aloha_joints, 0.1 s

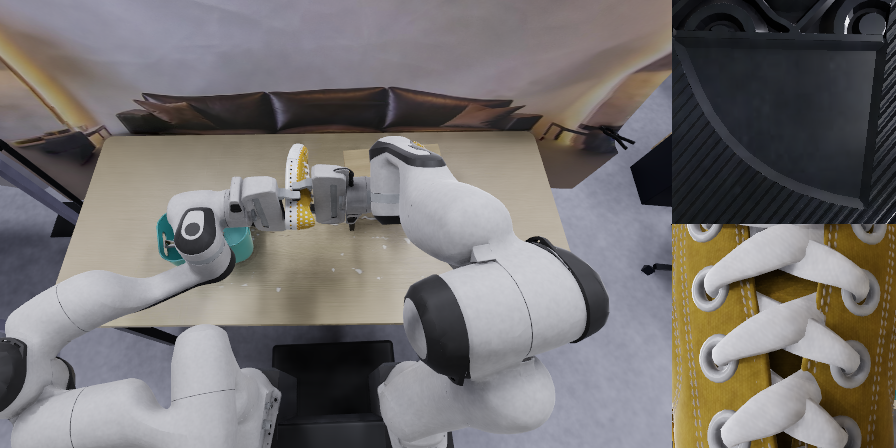R joints 26 -2 -16 -145 98 96 -5, 416 50 330, 0 100 1, -6 1 -100, 70. L joints 99 85 -92 -157 -10 148 52, 390 53 335, 0 -100 -1, 0 -1 100, 77. Camera -14 -26 1065, 44 -1 -90, -4 -100 -1
[1.728, 1.481, -1.606, -2.748, -0.173, 2.585, 0.910, 0.99, 0.451, -0.042, -0.275, -2.531, 1.712, 1.681, -0.086, 0.90]

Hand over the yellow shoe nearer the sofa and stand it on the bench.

[1.724, 1.482, -1.603, -2.749, -0.174, 2.588, 0.911, 0.99, 0.450, -0.042, -0.275, -2.520, 1.711, 1.682, -0.088, 0.37]
